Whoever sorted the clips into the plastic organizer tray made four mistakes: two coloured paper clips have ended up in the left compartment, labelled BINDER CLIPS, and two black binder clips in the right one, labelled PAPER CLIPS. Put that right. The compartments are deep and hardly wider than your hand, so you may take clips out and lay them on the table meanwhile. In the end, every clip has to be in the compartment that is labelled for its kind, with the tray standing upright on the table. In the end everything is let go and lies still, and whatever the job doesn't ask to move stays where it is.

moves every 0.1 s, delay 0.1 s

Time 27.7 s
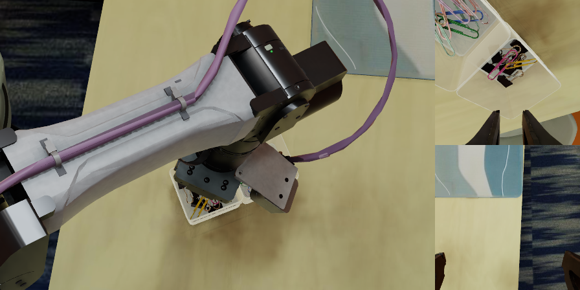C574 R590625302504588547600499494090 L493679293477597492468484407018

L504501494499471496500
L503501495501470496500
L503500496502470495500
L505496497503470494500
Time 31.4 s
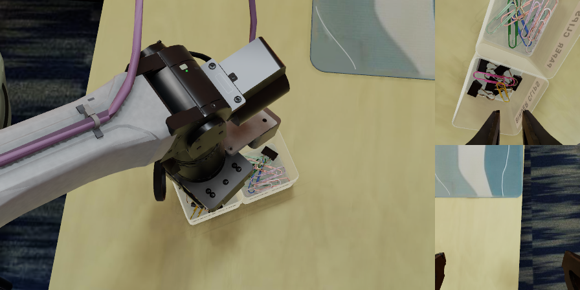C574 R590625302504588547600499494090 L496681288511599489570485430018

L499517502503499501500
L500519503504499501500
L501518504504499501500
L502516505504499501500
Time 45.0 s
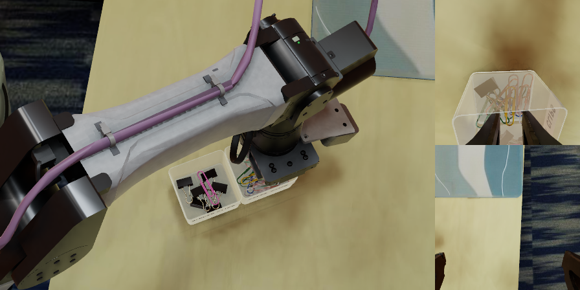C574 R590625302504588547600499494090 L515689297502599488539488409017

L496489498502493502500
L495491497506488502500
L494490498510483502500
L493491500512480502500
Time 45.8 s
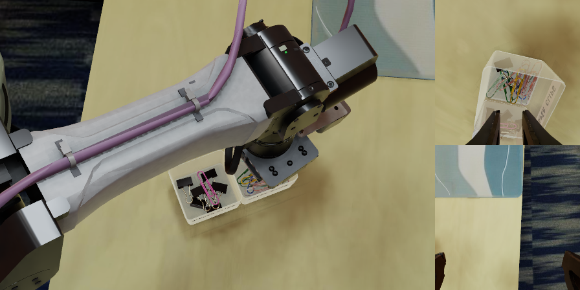C574 R590625302504588547600499494090 L512681298501600502559501419017

L499503500506490501500
L499503498504494501500
L501503498502496500500
L501503496
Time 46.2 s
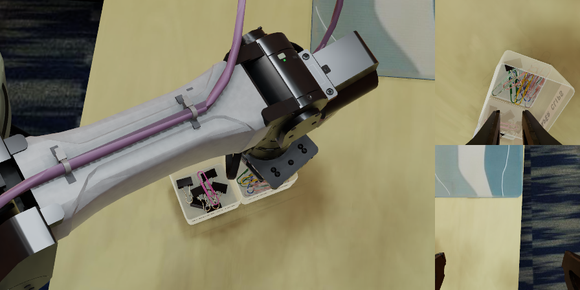C574 R590625302504588547600499494090 L511681299500600507566505425017

L500503496
L500503496
L500503496
L500504496
L500504496
L500504496
L500504496
L500504496
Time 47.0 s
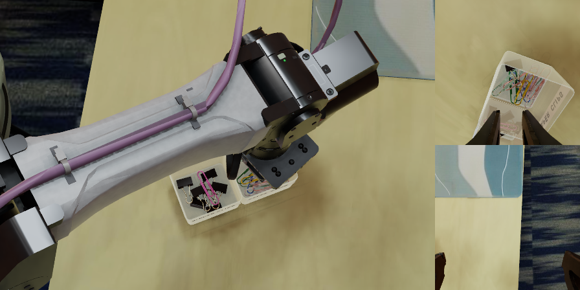C574 R590625302504588547600499494090 L511681299500600507566505425017

L500503496
L500502496
L500502496
L501502496
L501502496
L501502496
L500502497
L500502497
L500501497
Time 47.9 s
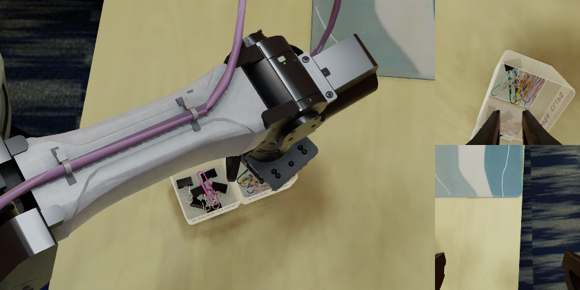C574 R590625302504588547600499494090 L511681299500600507567506426017

L500501498
L500501498
hold
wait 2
L501506499
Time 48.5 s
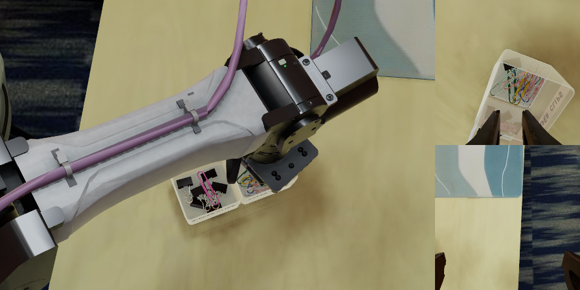C574 R590625302504588547600499494090 L511682298500600508567506426017

L502510499499498500500
L503518499498497500500
L503523499498497500500
L502525499497497500500
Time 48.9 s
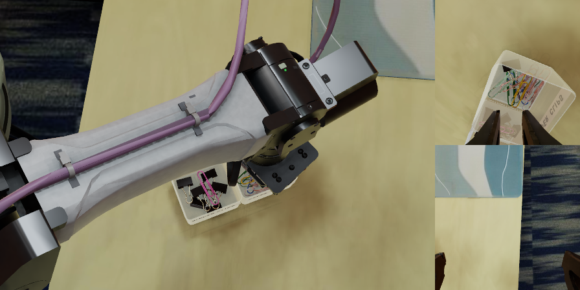C574 R590625302504588547600499494090 L511683298500600508568506427017

L502526498497498501500
L502526499497499501500
L502526499497499501500
L500528498497500502500
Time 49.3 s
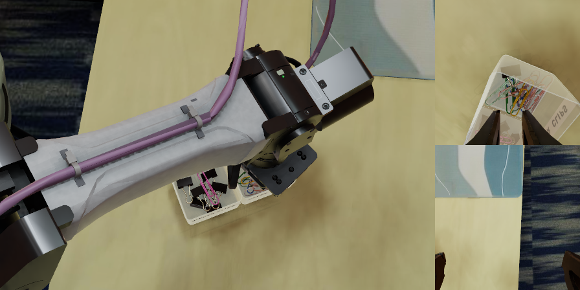C574 R590625302504588547600499494090 L512686298501600509570505428017

L500526498497500502500
L500526497496500502500
L500526497496500503500
L499526497496500503500
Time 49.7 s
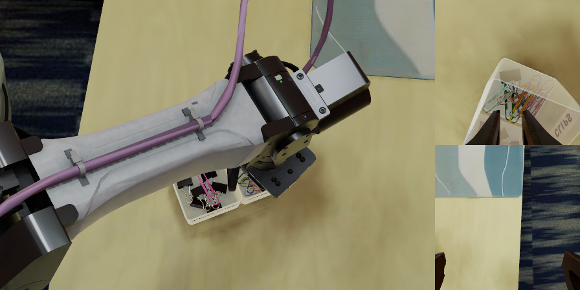C574 R590625302504588547600499494090 L512688299502600509570505428017

L499526497496500503500
L498524497496500503500
L499522497496500503500
L498521497496500503500
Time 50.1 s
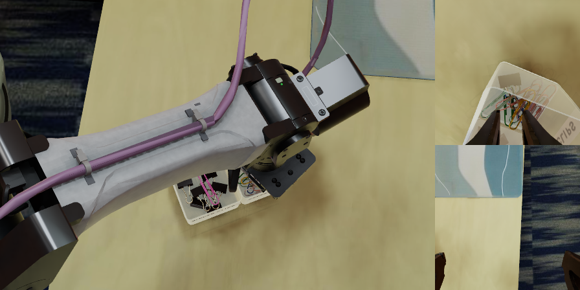C574 R590625302504588547600499494090 L512690299502600509570505429017

L498521496496500503500
L497520496496500503500
L497520496496500504500
L497519496496500504500
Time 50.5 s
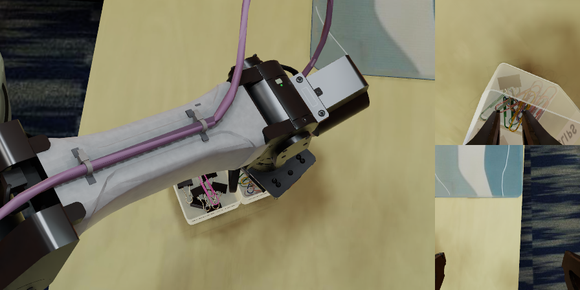C574 R590625302504588547600499494090 L512691299502600509570505429017

L498519496496500503500
L498519497496500503500
L498519496496500503500
L498519496496500503500
L498519496496500504500
L497519496496500504500
L497519496496500504500
L498518496496500503500
L498518496496500503500
L498518496496500503500
L497518496496500503500
L497518496496500504500
L498516497496500503500
L498513497497500503500
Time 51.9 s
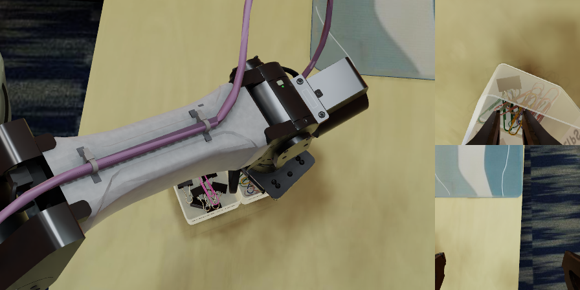C574 R590625302504588547600499494090 L512692299501600508570505428017

L499511498497500502500
L500510498
L500510498
L500510498
L500510498
L500513498
L500516497
L500515498
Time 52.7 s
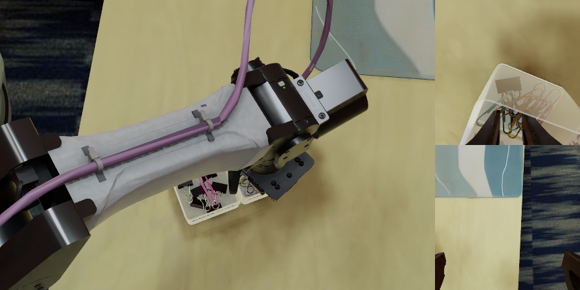C574 R590625302504588547600499494090 L512694298500600507570505428017

L500511498
L500509498
L499509498
L498509498
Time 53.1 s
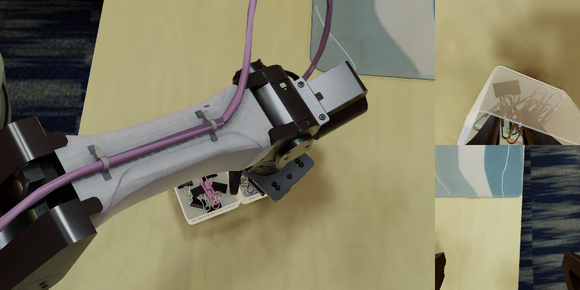C574 R590625302504588547600499494090 L512695298500600507570505428017

L498509498
L498509498
L498509497
L498509497
L498509498
L498509498
L498509497
L498509497
L498509497
L498509498
L498509498
L498508498
L498507498
L498507498
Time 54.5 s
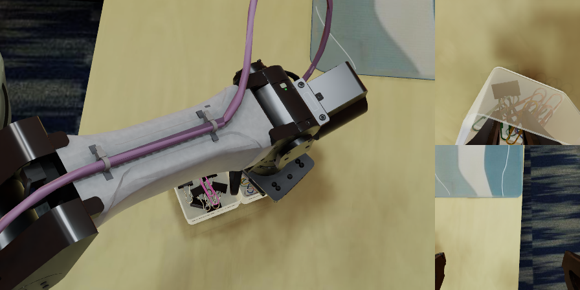C574 R590625302504588547600499494090 L512695298500600507570505428017

L498507498
L498507498
L498507498
L498507498
L498507498
L498507498
L498506499
L498503499
L498499500
L498499500499500501495
L499500500500500501495
L499500501500500501494
L499499501500500501495
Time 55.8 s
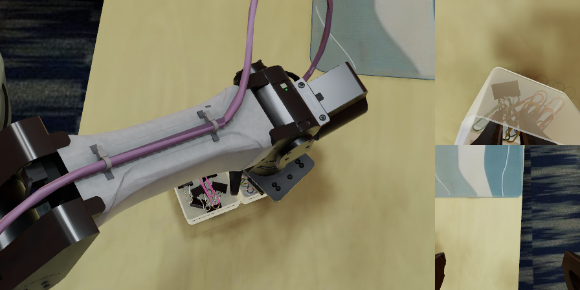C574 R590625302504588547600499494090 L512695298500600507570505428012

L499499500500500501495
L499499500499500500495
L499499500499500500495
L499499500499500500495
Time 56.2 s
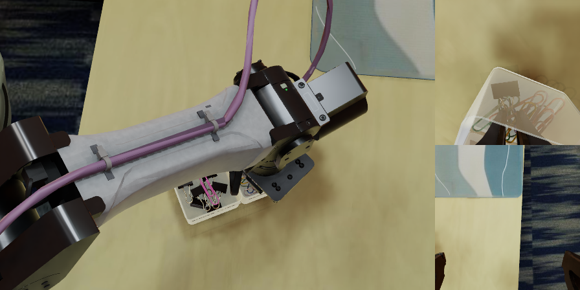C574 R590625302504588547600499494090 L512695298500600507570505428008

L499496501500500501507
L499493501
L498487499
L497480498
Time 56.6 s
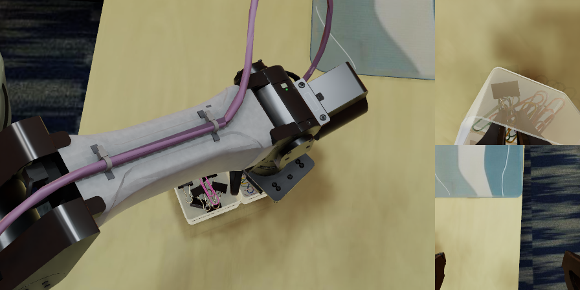C574 R590625302504588547600499494090 L512695298500600507570505428008

L496473495
L497466493
L500454495
L503442497502500496500
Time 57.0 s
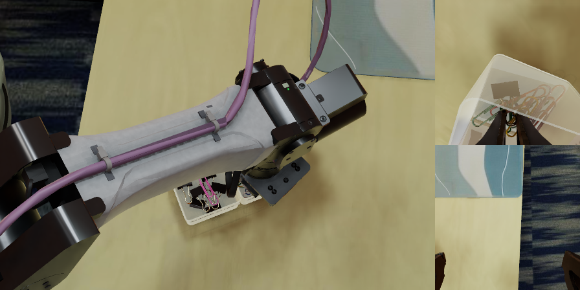C574 R590625302504588547600499494090 L510694296496600504570506428008

L504435500503500495500
L504433501503500494500
L501445500503500495500
L499458499503500495500
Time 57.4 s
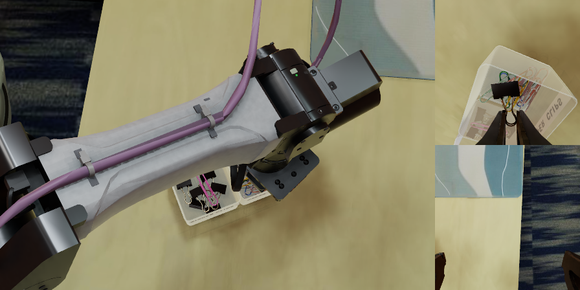C574 R590625302504588547600499494090 L511685296496600504569505428008

L498468499502500496500
L500471500503500496500
L501472500503500495500
L503472501503500494500
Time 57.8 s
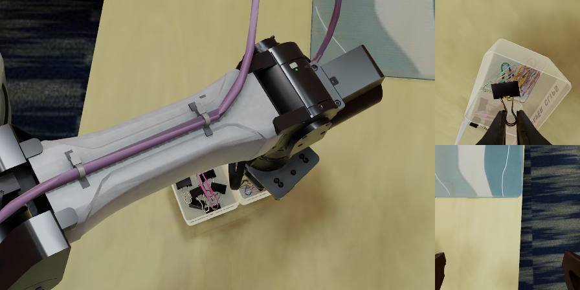C574 R590625302504588547600499494090 L510682295495600503569506428008

L503472502504500494500
L503472502504500494500
L503472502504500494500
L503472502504500494500
L503472502504500494500
L503474502503500495500
L502480501502500496500
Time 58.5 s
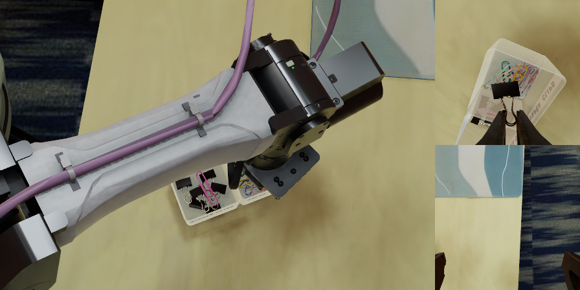C574 R590625302504588547600499494090 L510679295497600504570505428008

L502489501
L501497501
L501498501
L502498501
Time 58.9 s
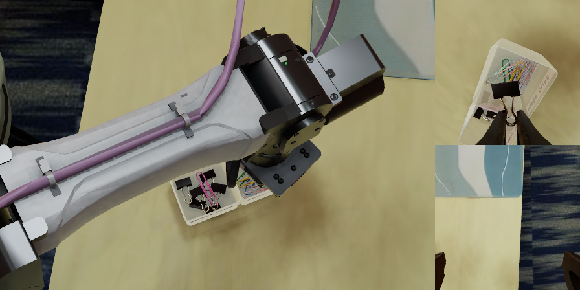C574 R590625302504588547600499494090 L511676296499600505570504428008

L502498501
L502498501
L502498501
L502498501
L502498501
L502498501
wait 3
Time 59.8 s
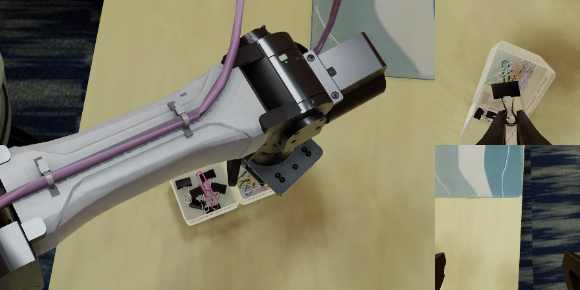C574 R590625302504588547600499494090 L511675296500600506570504428008

hold
L498500499499496501500
L496500498498493502500
L492500495496486503500
L489501493495480504500
L486502492493476506500
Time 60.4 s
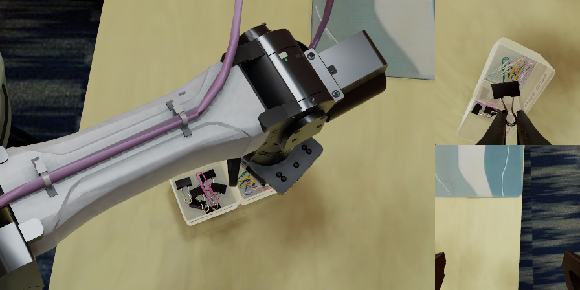C574 R590625302504588547600499494090 L510674295499600504575504434008

L484501492493473506500
L484502492492473506500
L482505491492472508500
L481505492491472508500
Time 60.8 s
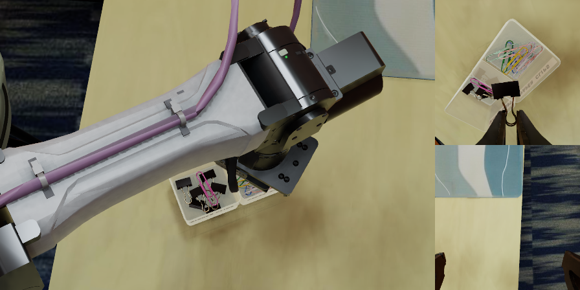C574 R590625302504588547600499494090 L508673292495600498588503452008

L481505493491471508500
L481506493491471506500
L481506492490471505500
L480507491489471504500
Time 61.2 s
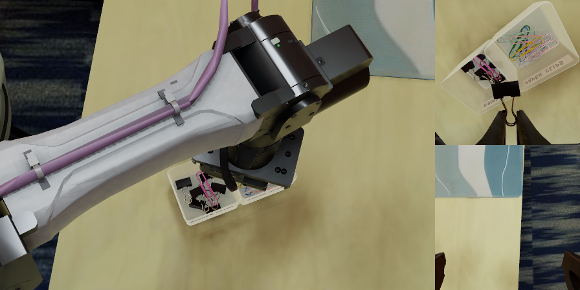C574 R590625302504588547600499494090 L504673289493599490597505476008

L480504490489471503500
L481500490490472502500
L484500491491472501500
L486502492491472501500
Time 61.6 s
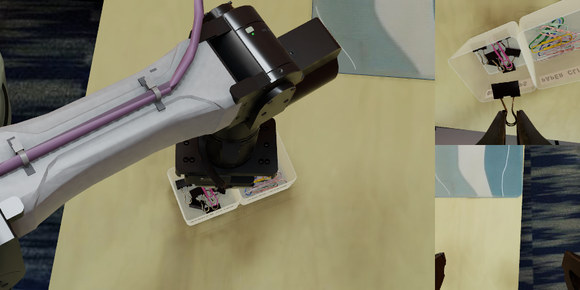C574 R590625302504588547600499494090 L499674287494598479600507502008

L487505492490472501500
L488512493492477501500
L489518494493481501500
L493525496496488501500
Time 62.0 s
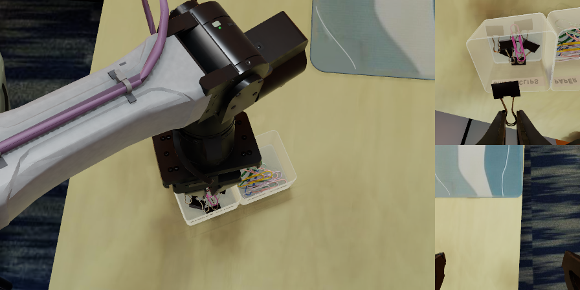C574 R590625302504588547600499494090 L496675285499596471596508525008

L497530498497492500500
L498531499499496500500
L497531498499497500500
L495527497
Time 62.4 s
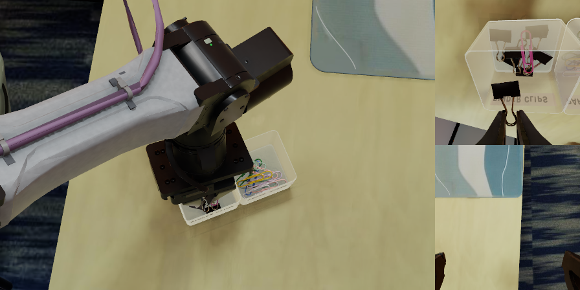C574 R590625302504588547600499494090 L495682283502595469595509531008

L494524496
L495518496
L495514496
L495511496498499501514
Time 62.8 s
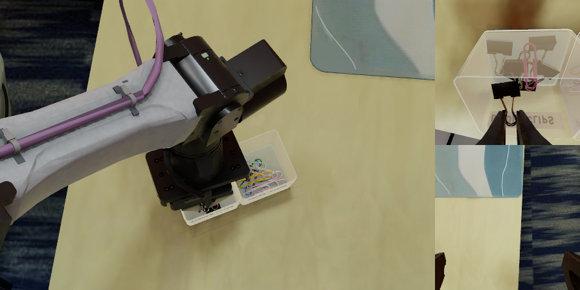C574 R590625302504588547600499494090 L495687283503595470594507532008

L494509496497499502508
L493508496497499502500
L493507496497499502500
L493507495497499503500
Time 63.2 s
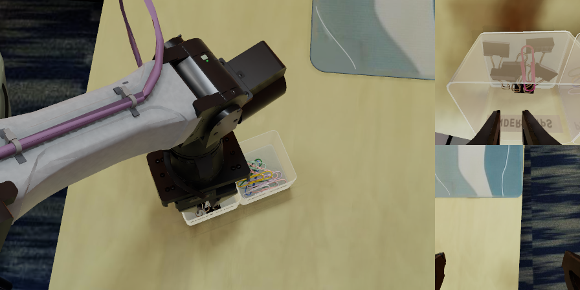C574 R590625302504588547600499494090 L495687283504595470594507532017

L493507495497499503500
L493507495497499503500
L493503497497499503500
L493498499497499503500
L494488500497499503500
L495478501497499503500
L494477503501498503500
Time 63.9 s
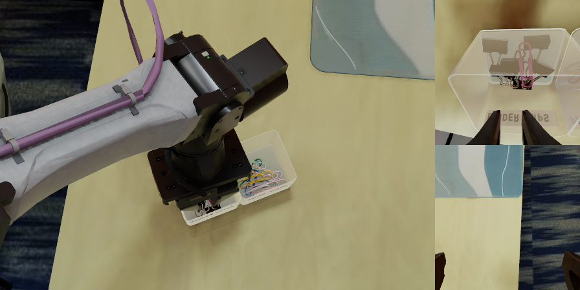C574 R590625302504588547600499494090 L496685284504595470594506533017

L491480503505497505500
L489488504511496507500
L490492508517495507500
L492497511521495507500
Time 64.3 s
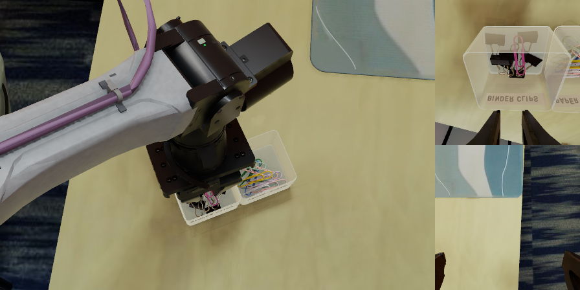C574 R590625302504588547600499494090 L496679286504597476593505535017

L492502512523494508500
L492507514523494508500
L492510516523494508500
L492509515519495507500
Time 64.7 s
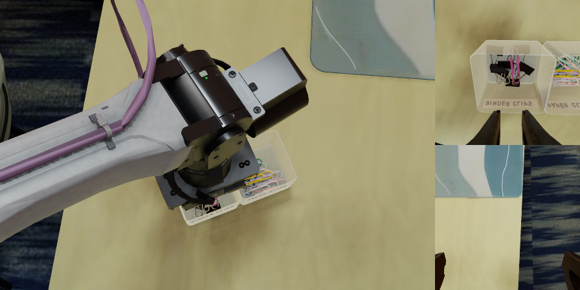C574 R590625302504588547600499494090 L496678287499600496592502539017

L493507516519495506500
L494506516519495506500
L493506514517496505500
L493505512514497505500
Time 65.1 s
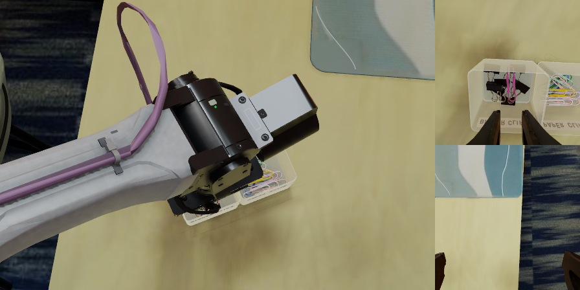C574 R590625302504588547600499494090 L496680290495599512591500542017

L492505511512497504500
L493503509509498504500
L492503505507499504500
L493503504505499503500
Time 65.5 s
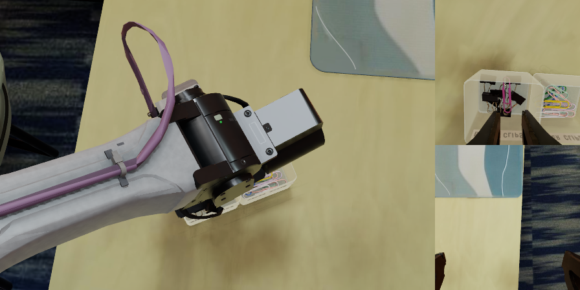C574 R590625302504588547600499494090 L496680292493598521590497544017

L493503503504499503500
L492504503503499503500
L492504502503500503500
L492504502502500503500
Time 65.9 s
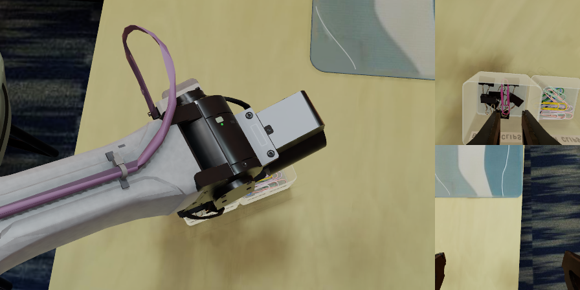C574 R590625302504588547600499494090 L496680293493597523590497544017

L492504501502500503500
L492503501502500503500
L492503501502500503500
L492503502502500503500
L492503501502500503500
L492503501502500503500
L492503501502500503500
L492503501502500503500
L492503501502500503500
L493503502502500503500
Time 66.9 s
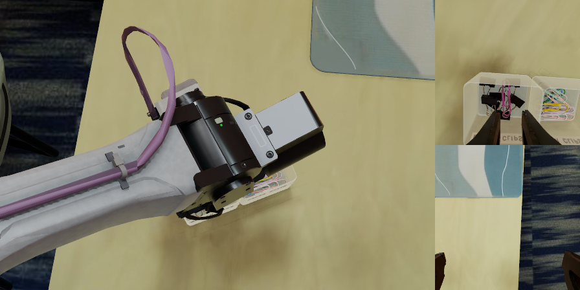C574 R590625302504588547600499494090 L495681293492597523590497544017

L496502502
L498501501
hold
hold
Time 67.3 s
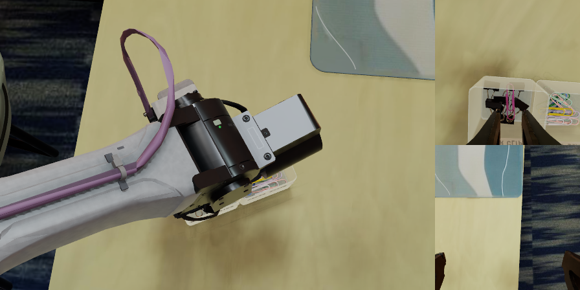C574 R590625302504588547600499494090 L494681293490597524590498544017

hold
L499506500
L500511501501502500500
L501519501
L502523502502503499500
